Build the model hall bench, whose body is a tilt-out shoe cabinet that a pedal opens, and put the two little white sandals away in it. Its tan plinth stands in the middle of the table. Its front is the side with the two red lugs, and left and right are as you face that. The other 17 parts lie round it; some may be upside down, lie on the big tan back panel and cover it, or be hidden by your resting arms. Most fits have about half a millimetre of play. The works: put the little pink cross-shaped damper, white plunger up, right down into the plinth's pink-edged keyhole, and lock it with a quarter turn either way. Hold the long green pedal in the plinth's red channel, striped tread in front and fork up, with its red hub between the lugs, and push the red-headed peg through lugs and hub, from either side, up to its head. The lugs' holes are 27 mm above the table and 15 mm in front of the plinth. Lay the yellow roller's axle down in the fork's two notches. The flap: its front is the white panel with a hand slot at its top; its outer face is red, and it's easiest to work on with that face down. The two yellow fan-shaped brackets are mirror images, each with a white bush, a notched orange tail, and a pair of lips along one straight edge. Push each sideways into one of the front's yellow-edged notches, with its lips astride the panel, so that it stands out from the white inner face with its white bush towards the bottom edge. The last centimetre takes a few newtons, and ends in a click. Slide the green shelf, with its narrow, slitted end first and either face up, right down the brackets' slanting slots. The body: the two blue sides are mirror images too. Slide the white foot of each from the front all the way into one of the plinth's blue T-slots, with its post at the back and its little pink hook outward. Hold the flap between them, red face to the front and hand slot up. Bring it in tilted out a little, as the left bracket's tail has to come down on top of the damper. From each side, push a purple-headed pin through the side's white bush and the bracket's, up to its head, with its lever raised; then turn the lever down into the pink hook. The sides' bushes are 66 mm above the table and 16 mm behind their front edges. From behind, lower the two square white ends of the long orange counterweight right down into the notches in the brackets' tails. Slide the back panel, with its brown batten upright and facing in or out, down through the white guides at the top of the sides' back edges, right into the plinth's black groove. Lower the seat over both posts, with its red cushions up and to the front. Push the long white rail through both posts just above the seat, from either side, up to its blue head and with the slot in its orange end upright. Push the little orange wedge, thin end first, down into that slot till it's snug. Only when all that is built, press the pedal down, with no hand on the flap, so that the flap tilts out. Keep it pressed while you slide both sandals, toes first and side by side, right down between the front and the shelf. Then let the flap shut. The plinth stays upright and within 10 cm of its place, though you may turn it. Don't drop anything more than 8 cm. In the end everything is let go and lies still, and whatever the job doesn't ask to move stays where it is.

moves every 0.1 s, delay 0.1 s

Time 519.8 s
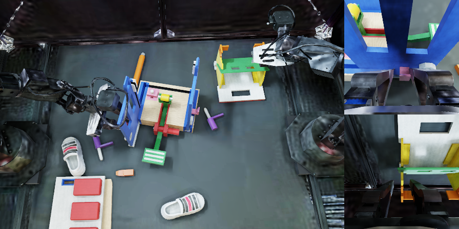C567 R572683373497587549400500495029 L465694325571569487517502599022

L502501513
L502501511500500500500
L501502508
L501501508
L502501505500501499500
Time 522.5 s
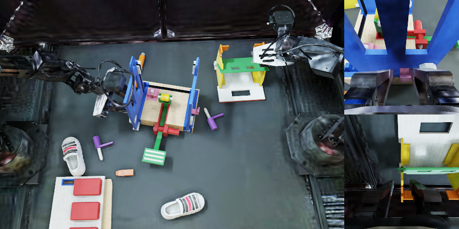C567 R572683373497587549400500495029 L469694339571568485520501598022

L500500513
L500501512
L500500512
L499500511
L499500511
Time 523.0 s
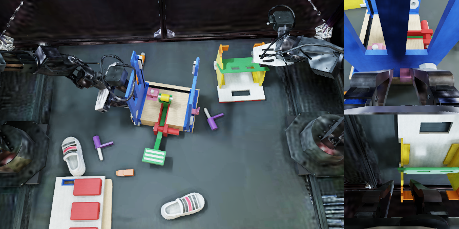C567 R572683373497587549400500495029 L469694343571568485520501598023

L499499509
L500499509
L500497505500499499500
L500498504
L500498503
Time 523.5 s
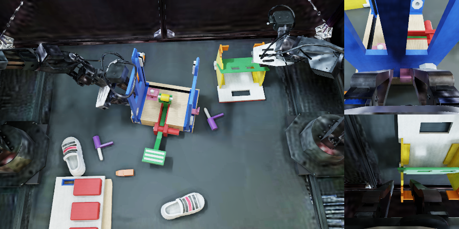C567 R572683373497587549400500495029 L470694345571568485520501598023

L499498503
L499498503
L499498503
L499498503
L499498503
L499498503
L499498503
L499498503
L499498503
L499498503
L499498503
L499499502
L500498503
L499498503
L499499503
L499498502
L499499503
L499499502
L500499502
L499499503
L499499503
L500498502
L499498502
L496501503500498501500
L494503504
L494504504499498502500
L496501506499498501500
L499499508
L501498506500498499500
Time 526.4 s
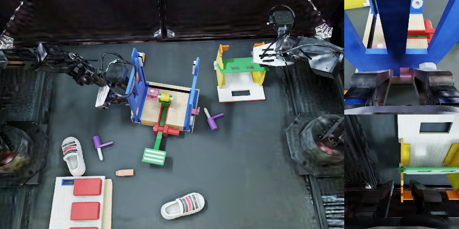C567 R572683373497587549400500495029 L469694345571569484520502598023

L502497506501499499500
L501497506
L501497506
L501498506
L501498506
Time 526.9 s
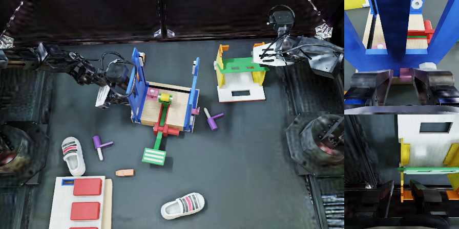C567 R572683373497587549400500495029 L470694345571568484520502598023

L501498506
L501497505
L500498505
L500497506
L500497506
L501498506
L501497505
L501497505
L500497506
L501498505
L501497506
L501497505
L501497505
L501498505
L501498505
L501498505
L500498505
L501497505
L501497506
L501498505
L501498505
L502497503500499499507
L503495501500500499507
L502496500
L500498500
L500497499
L500498499
hold
hold
hold
hold
L500498499
L500498500
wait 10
R502505502500501500492 L495499500
R504510503500501500492 L491498500499499501500
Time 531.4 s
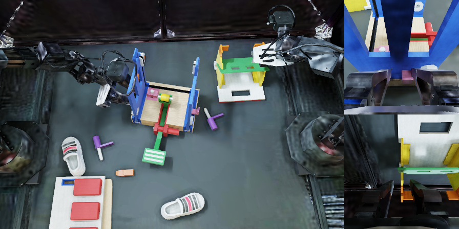C567 R572683373497587549400500495029 L470693346572568484520501598029

R504518507 L484493502
R503524510 L478488503
R503523510 L474481502503498499500
R503520508 L472476500506496497500
R504515504 L479473486512496492500
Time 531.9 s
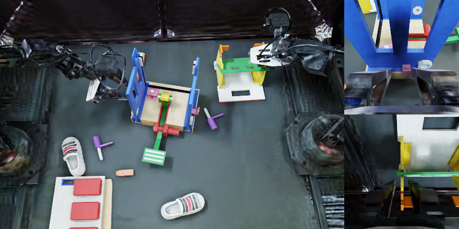C567 R572689377497587549400499495022 L465687347573567486519500598029

R504510502 L487471474516496489500
R501505501 L494471463519497487500
R498502500500500501500 L498472456520499487500
L500475453517501489500
L501477454513502491500
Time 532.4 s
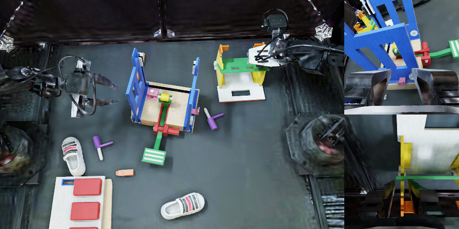C567 R572692379497587549400499495022 L461669335586551509511466594029

L505475455510503493500
L507473456507504495500
L509474454505505499500
L511472453504505501500
L513470448502506506500
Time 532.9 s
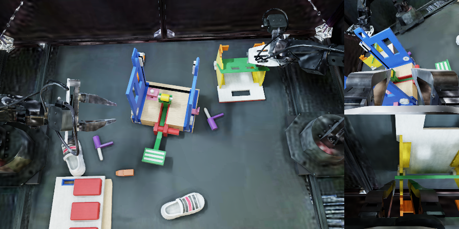C567 R572692379496587550400499495022 L464655315591540511511451586029

L514471443499506511500
L514472440496507516500
L513472440496508518500
L511474445495508518500
L509476448495508517500
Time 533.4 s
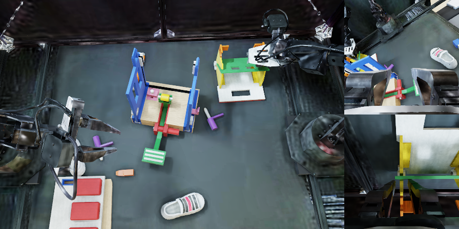C567 R572692379496587549400499495022 L469640292584555501528456585029

L508483461497507513500
L506489472498506510500
L505495485499503505500
L505497491
L504500494
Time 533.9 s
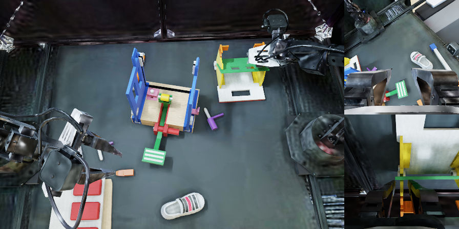C567 R572692379497587549400499495022 L471633280574566491540466585029

L504500495
L504501496
L504501495
L504501496
L504502496
L504502496
L504501496
L504502496
L504501497
L504502497
L504503497
L504503497
L502501497
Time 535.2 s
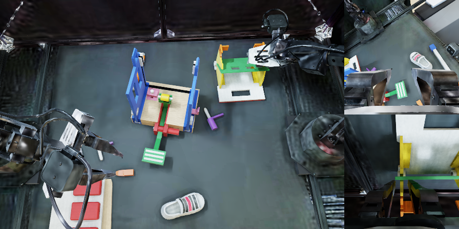C567 R572692379497587549400499495022 L472633279574567491540467585029

L503500497
L502500497
L502501497
L502501497
L502500497
L502501497
L502501497
L502500497
L502500497
L502500497
L502500497
R500500500500500500478 L502500497
R500500500500500500478 L502501497
R501500500499501500491 L502501498
L502500497
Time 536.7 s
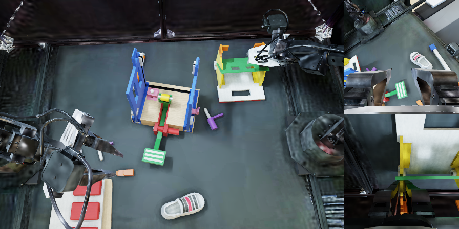C567 R572692379497587549400499495004 L472633279574567491540467585029

L502501498
L502500497
L502500498
L502500498
L502500498
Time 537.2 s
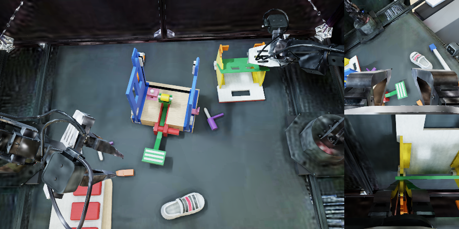C567 R572692379497587549400499496004 L472633279574567491540466585029

L501499497
L501499498
L501499498
L502500498
L501500498
L502500498
L501500498
L501500498
L502499499
L501500498
L501500498
L501500498
L501500498
L501499498
L501500498
L501500498
L502500498
L502500499
L501500498
L501500498
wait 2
R499494500501499500497
R499488501
R498479495501500502497
R497472489501502504497
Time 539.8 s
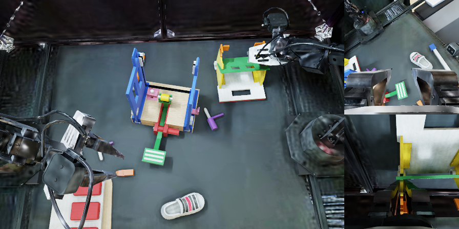C567 R572690379497587549400499495004 L472633279574567491541466585029

R497475471499502508497
R494481456497502512497
R491489443495500515497
R490492439494498516497
R487493437492496517497
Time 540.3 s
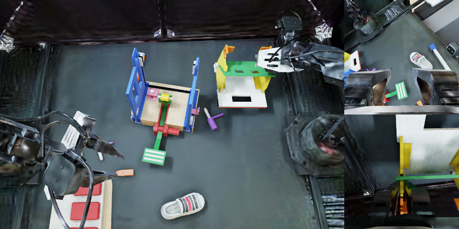C567 R570681364485587547401484498004 L472633279574567491541466585029

R485494437491495517497
R482495438489493516497
R481496438487490514497
R478493440485489511497
R475491441483488508497
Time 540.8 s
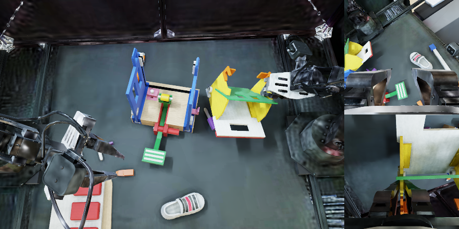C567 R563676338459586531409459493004 L472633279574567491541466585029

R474492441481488503497
R472491441480489500497
R471492442479490496497
R470492442479491493497
R468490444480493491497
